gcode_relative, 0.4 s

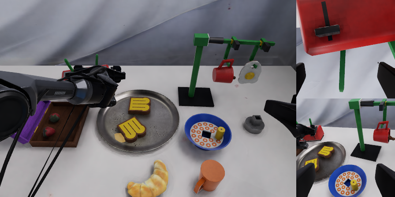R 268 -253 242, 82 47 -33, 41 -88 -24, 75. L 575 166 107, 90 27 -35, -22 96 19, 90. Camera 17 -5 497, 73 0 -68, -1 -100 -1

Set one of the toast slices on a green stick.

T1 G91 G1 X0.0 Y0.0 Z0.0 A0.0 B0.0 C0.0 S76.1
T2 G91 G1 X8.8 Y-63.2 Z12.9 A9.3 B2.7 C-17.6 S92.0
